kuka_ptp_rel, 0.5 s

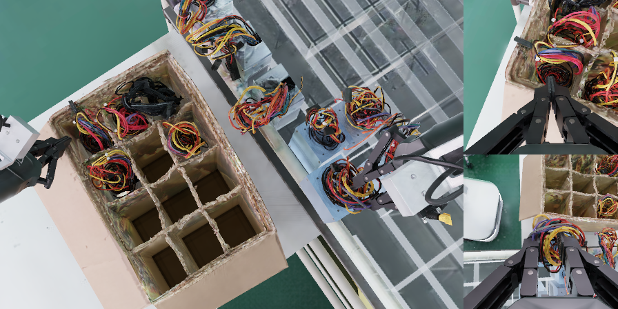R joints 17 45 -9 68 -7 -96 -33, 257 -259 536, 3 57 -82, 98 13 13, 20. L joints -100 60 51 -36 82 72 -18, 571 113 293, 30 -60 -74, -89 -45 0, 0. Camera 233 -63 1305, 19 -9 -98, -42 -91 0

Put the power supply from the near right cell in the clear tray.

R: PTP_REL {A1 -1.82, A2 -4.77, A3 -3.39, A4 -3.08, A5 -4.38, A6 0.71, A7 -7.19}
R: GRIP(0.0)
L: GRIP(0.1)
